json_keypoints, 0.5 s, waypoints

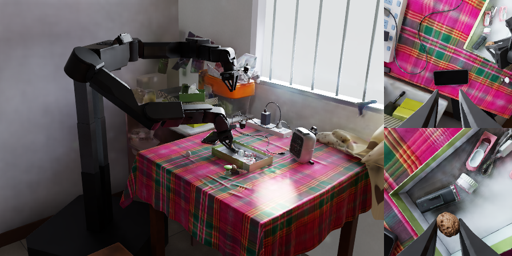R 580 87 47, 23 28 -93, 37 -91 -18, 28. L 543 258 277, 20 -3 -98, -12 -99 0, 27. Camera 1045 -1661 792, -33 88 -34, 94 35 0
{"right": {"points": [552.2, 54.4, 158.8, 570.7, 109.5, 51.1, 588.5, 65.3, 42.4]}, "left": {"points": [519.5, 260.9, 394.6, 540.4, 234.5, 277.0, 546.0, 281.2, 277.0]}}

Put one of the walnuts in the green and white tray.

{"right": {"points": [552.6, 54.1, 139.0, 573.0, 97.5, 28.6, 581.0, 79.6, 24.8]}, "left": {"points": [518.2, 260.5, 394.2, 540.3, 233.9, 276.8, 546.1, 282.0, 277.0]}}
